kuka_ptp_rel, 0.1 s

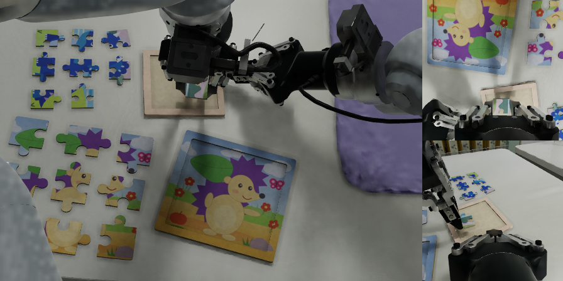R joints -3 59 -51 71 53 -17 -21, 626 48 13, 39 73 -57, 88 -47 0, 0. L joints -45 -70 106 -80 23 -32 31, 578 86 36, 19 -8 -98, 17 98 -5, 28. Camera 6 195 851, 52 -13 -85, -7 -99 11

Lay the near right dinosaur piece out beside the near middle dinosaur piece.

L: PTP_REL {A1 -0.31, A2 1.14, A3 0.63, A4 -0.12, A5 -0.48, A6 -0.19, A7 0.41}
L: GRIP(21.1)
